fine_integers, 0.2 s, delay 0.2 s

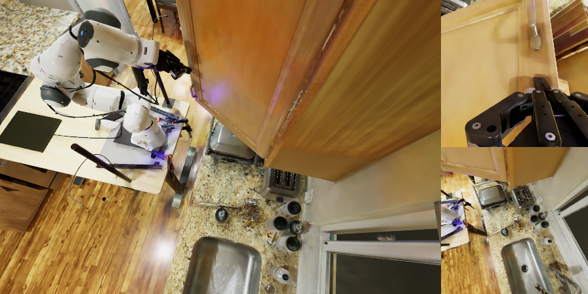R 292 40 724, 59 43 -68, -58 81 0, 0. Camera 542 -507 1355, -9 39 -92, 98 22 0
29217,4040,72356,-7195,22295,3090,6

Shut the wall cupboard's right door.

33189,9136,72464,-6517,22418,2849,15
